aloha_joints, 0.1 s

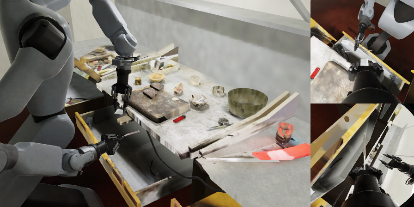R joints -110 70 13 103 -114 -19 24, 269 -103 -39, 92 36 -12, -9 51 85, 8. L joints 133 69 -77 -108 -39 9 43, 293 -5 33, -26 -20 -95, -65 76 2, 39. Camera -150 -1053 683, 45 75 -48, 86 -52 0
[2.330, 1.199, -1.343, -1.879, -0.680, 0.162, 0.742, 0.43, -1.915, 1.229, 0.225, 1.806, -1.996, -0.328, 0.416, 0.08]

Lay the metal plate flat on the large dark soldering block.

[2.294, 1.165, -1.377, -1.828, -0.756, 0.178, 0.781, 0.24, -1.995, 1.219, 0.262, 1.976, -1.939, -0.210, 0.117, 0.00]
